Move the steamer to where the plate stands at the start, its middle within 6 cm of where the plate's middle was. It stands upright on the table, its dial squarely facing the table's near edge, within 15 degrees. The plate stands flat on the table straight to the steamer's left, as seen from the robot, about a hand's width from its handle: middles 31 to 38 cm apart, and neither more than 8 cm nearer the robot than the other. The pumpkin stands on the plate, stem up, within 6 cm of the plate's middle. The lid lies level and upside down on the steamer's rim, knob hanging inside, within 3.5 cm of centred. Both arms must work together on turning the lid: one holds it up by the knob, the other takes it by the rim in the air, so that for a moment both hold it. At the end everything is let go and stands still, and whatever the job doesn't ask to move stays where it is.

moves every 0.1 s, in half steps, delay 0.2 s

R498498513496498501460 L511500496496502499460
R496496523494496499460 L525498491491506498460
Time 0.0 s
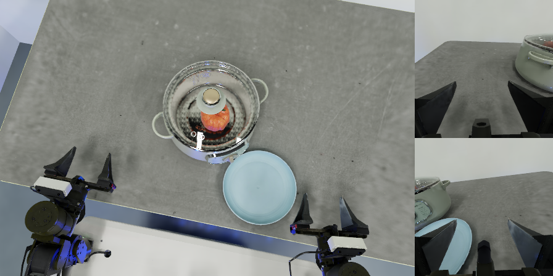C577 R566678254504526596598516491088 L427679282520526594598497480088

R494480544494490499460 L542494484485508495460
R491468561494486499475 L555482481482508491472
R489462569491484498488 L559478480482508491485
R489464569491484498500 L557478481482506489495
R489472569489484498500 L557478481482508489500
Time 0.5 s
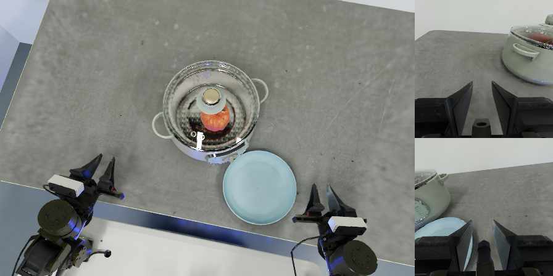C577 R565677265497539592599515497029 L440681277532541586595490469028

R489478567485484499500 L559480480481508487500
R491478567485484499500 L561482480479506488500
R488484565484484499500 L563480480479502488500
R488488563482484499500 L563482480481500487500
R487488561482484499500 L561484480481498487500
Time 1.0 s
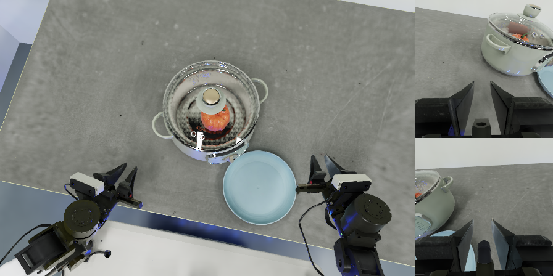C577 R563673282487551585599515506029 L456680270542553573591478464027

R485488562482484499500 L563486478481496487500
R485490560482484499500 L565486477481494485500
R485490560480484500500 L563488476479490488500
R485490560479484498500 L563488476479488488500
R485492560479482498500 L562492474479486488500
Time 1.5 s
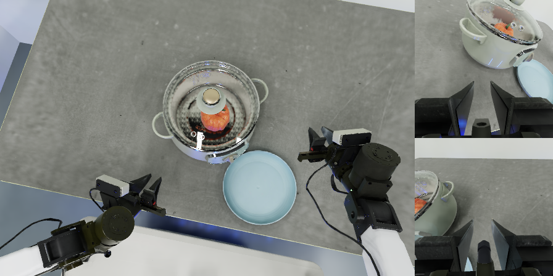C577 R561669298478563575598516515029 L471681263545563563589466470027

R483494558480482500500 L562496474479486488500
R476496556478482500500 L562496474481484487500
R469498553476482501500 L562496474482482489500
R458504545474480501500 L562496472480482490500
R450508538472480501500 L562498472480482490500
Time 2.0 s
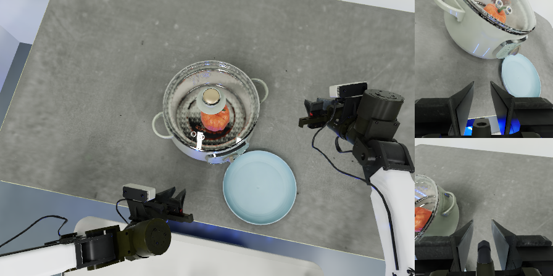C577 R558665312471572563596518523029 L484682255544570556589457483027

R441514522474482501500 L562500472480484490500
R440520507478484500500 L560502474480484490500
R459516500486490501500 L542500484486490492500
R472514501490494500500 L535508493487490494500
R478510504492494500500 L535512499487490494500
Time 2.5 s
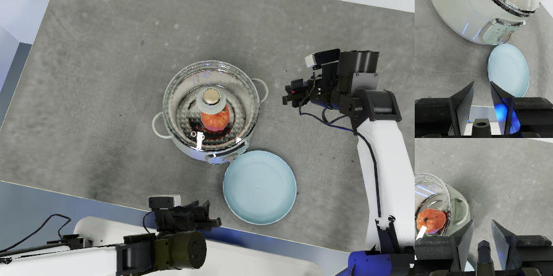C577 R546667318464581546592523532029 L497685249543576549587451500027

R476512505492494500500 L535514501487492494500
R480512502492496500500 L531506502491494494500
R486512501494496499500 L525504505493494493500
R488510500 L520504510495494495500
R490510502 L516504511495496495500
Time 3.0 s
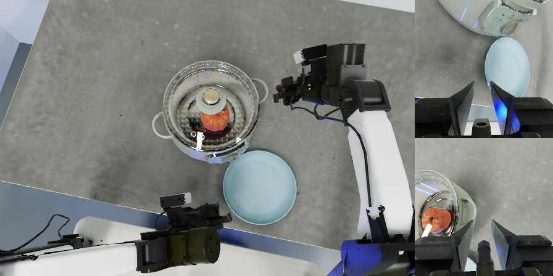C577 R542667319462583542591524534029 L502689249542579544586449510027

R491510504496498499500 L516504509495498495500
R491510504 L516504509497498496500
R492510502 L514508508498496498500
R492508502496498501500 L512504508
R494508503 L511498506
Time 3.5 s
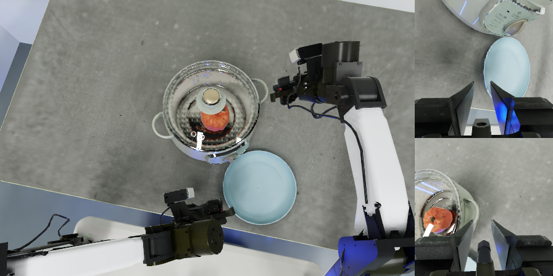C577 R541667319462584540591524535029 L504692250542580542584448515027

R496510501 L511494504
R496508501 L511492504
R496508501 L509492504
R496506501 L509492502
R496504501 L505496503
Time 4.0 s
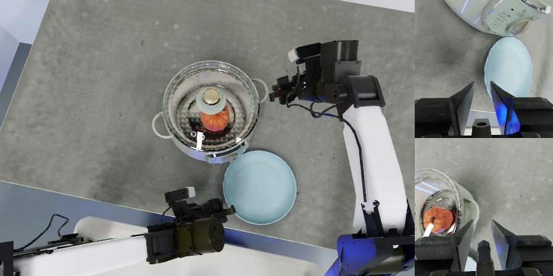C577 R541668319462584539591525534029 L505692251542580542584448515027

hold
hold
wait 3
L505508503
L509514506
L517524513
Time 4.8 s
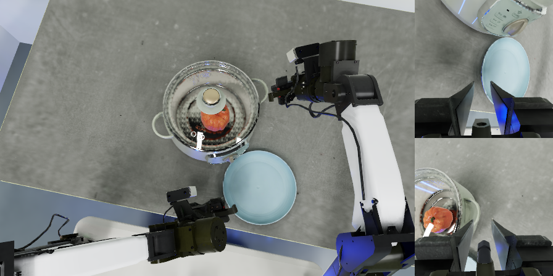C577 R540669319462584538590525535029 L505693251542580542584448516027

L524530518
L523530516
L523526512
L518516507
L513510502
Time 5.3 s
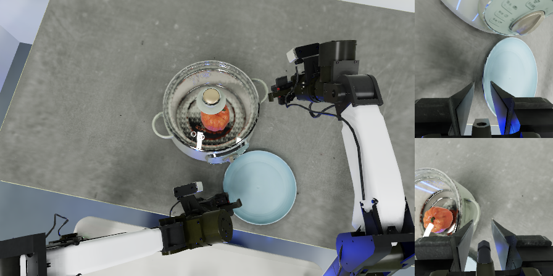C577 R540669319462584538590525535029 L509700255541580543584448516027

L510504500497502496474
L508504498498502498474
L506502499498502498488
L504500497
L504500497
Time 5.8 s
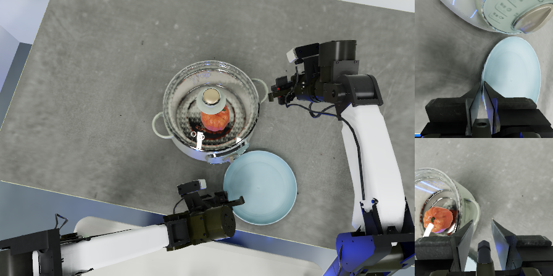C577 R540669319462584538590525535029 L510701256542580543584448516005

L504500497
L504492489
L506486480
L506478468
L505472464
L502478479
L501482484
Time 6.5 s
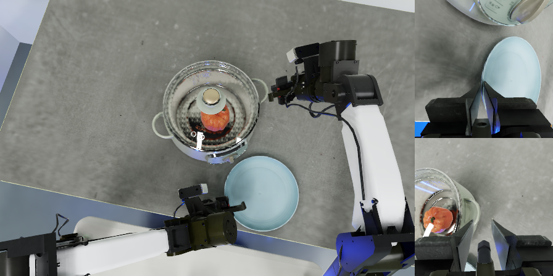C577 R540669320462584538590525535029 L511698249542581540585449515004

L501480484
L502478481
L502482487
L500484490
L500484492
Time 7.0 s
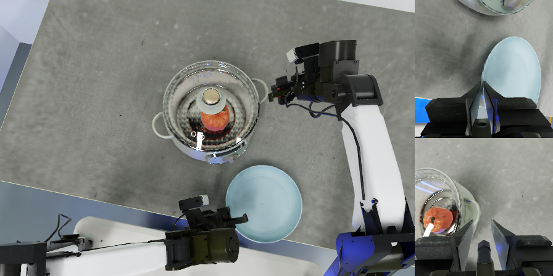C577 R540669320462584538590525535029 L511696245542581540585449515004

L502484491
L502484491
L502484491
L502486498
L502490502
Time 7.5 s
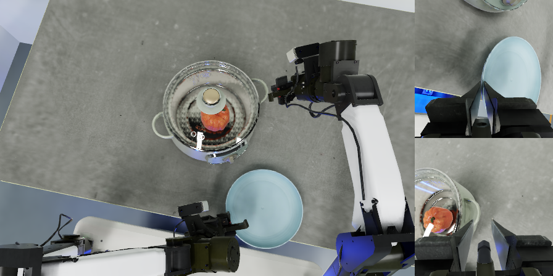C577 R540669320462584538590525535029 L511694242542581540585449515004

L501492504
L503490506
L503492506
L501492504
L501494504
L502496502
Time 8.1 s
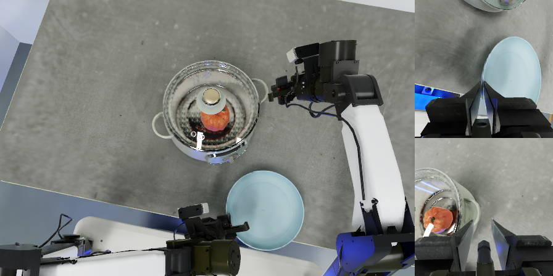C577 R540669320462584538590525535029 L511693242542581542584448516004

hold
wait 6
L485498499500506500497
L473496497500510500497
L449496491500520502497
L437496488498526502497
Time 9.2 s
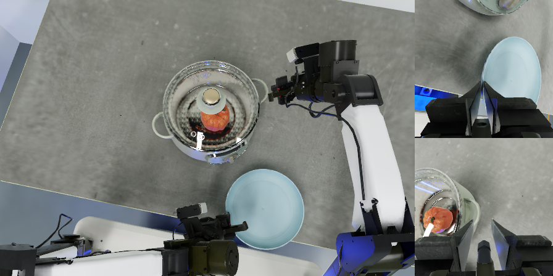C577 R540669320462584538590525535029 L509692242544580542584447514004

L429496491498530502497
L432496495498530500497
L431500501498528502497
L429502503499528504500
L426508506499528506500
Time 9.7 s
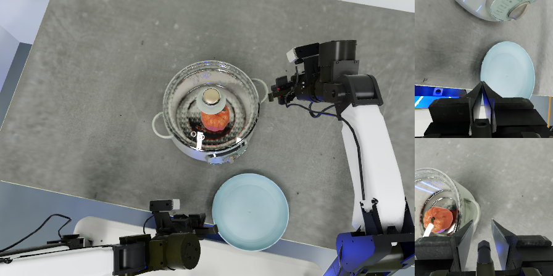C577 R540669320462584538590525535029 L493689242552579533584446499000

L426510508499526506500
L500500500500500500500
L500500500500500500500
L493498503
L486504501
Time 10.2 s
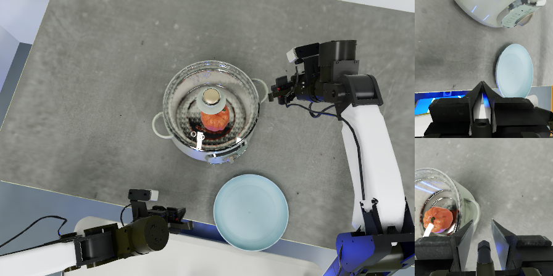C577 R540669320462584538590525535029 L485688245554578531583445491000

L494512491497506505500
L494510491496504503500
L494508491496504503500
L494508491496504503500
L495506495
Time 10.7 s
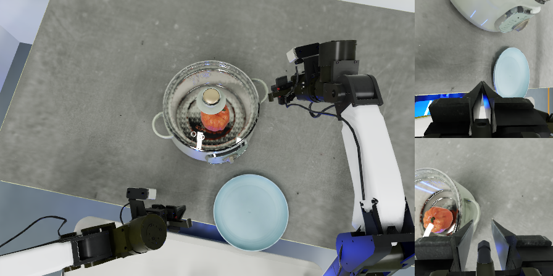C577 R540669320462584538590525535029 L484688246555577531583445491000

L497504496
hold
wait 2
L513504493498502502526
L524506487498502502526
L547506481498504502518
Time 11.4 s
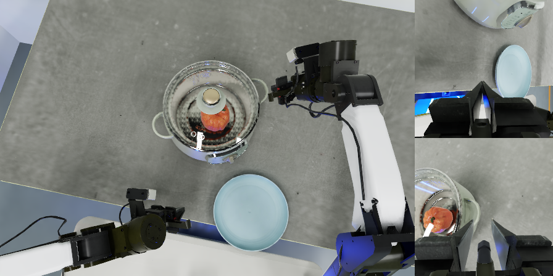C577 R540669320462584538590525535029 L483689245554579529584446490009

L563504480498502500500
L563514488498500500500
L555522500
L545530512
L540534519
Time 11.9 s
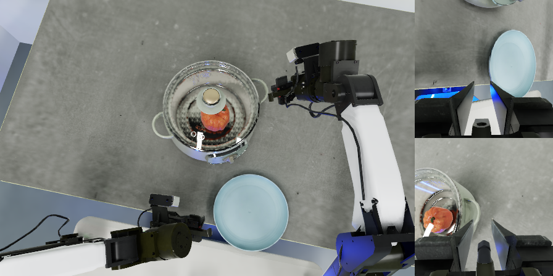C577 R540669320462584538590525535029 L495695240551583524586451488026

L536532519501498496500
L534530518
L522516510
L515504505
L509502504
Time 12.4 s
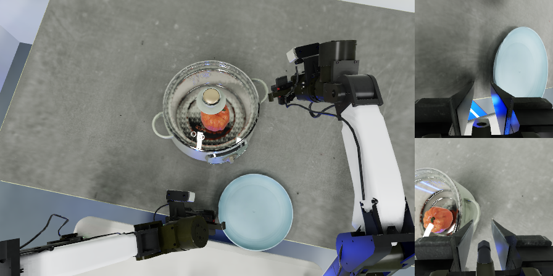C577 R540669320462584538590525535029 L501703243551582525586450489026

L507502505500498498474
L505504503500498498474
L505502503500498498488
L504500501
hold
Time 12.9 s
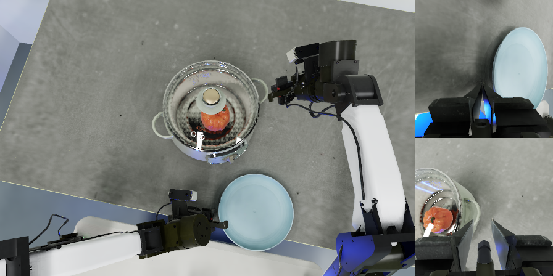C577 R540669320462584538590525535029 L502704244552582525585449489000

hold
L502488502
L502476502
L502460502
L500454502
L498472500
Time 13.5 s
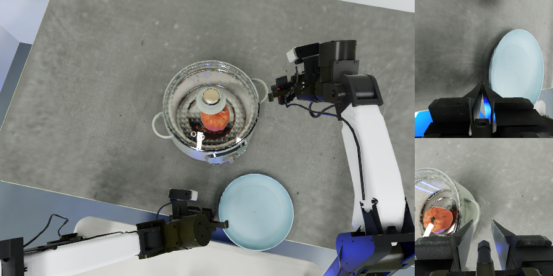C577 R540669320462584538590525535029 L503700244553581525585448489000

L496492501
L496500501
hold
hold
hold
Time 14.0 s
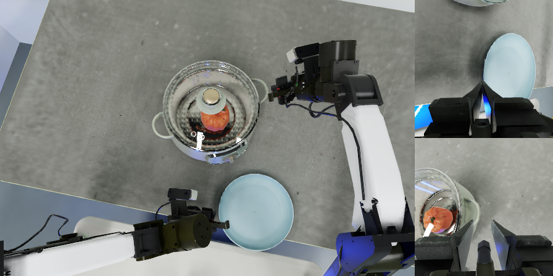C577 R540669320462584538590525535029 L503696244552582525585449489000

L502496500502498498525
L506496499505494495525
L507500503506494497517
L505506505
L507514507
L512516508
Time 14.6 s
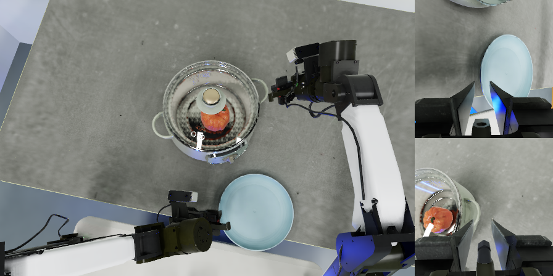C577 R540669320462584538590525535029 L504696244553580527585448490025

L516518509
L518520511
L514514508
L509506504
L507502503502502498475
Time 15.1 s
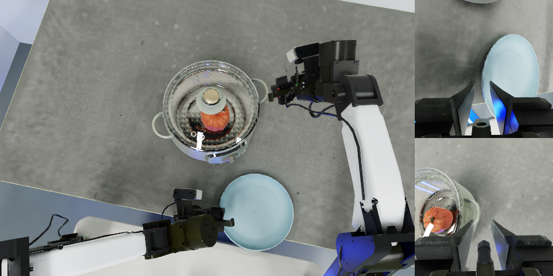C577 R540669320462584538590525535029 L506701245552581528585448491025

L504504501500502500475
L502504500500502500489
hold
hold
hold
